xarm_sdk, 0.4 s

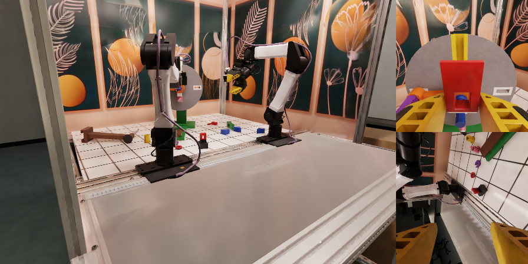R 164 -141 263, -6 85 -52, 22 -50 -84, 61. L 354 51 307, 82 -57 6, -57 -82 0, 34. Camera -667 608 328, 80 -54 -26, -55 -83 0
right.set_servo_cartesian([164.4, -140.8, 263.4, -122.1, -9.4, 9.6])
right.set_gripper_position(558)
left.set_servo_cartesian([353.7, 50.6, 306.6, 4.9, -86.8, 140.4])
left.set_gripper_position(310)

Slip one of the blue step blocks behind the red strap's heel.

right.set_servo_cartesian([157.7, -184.8, 212.8, -131.3, -20.8, 14.4])
right.set_gripper_position(567)
left.set_servo_cartesian([356.6, 50.0, 298.8, 21.4, -88.1, 124.2])
left.set_gripper_position(214)
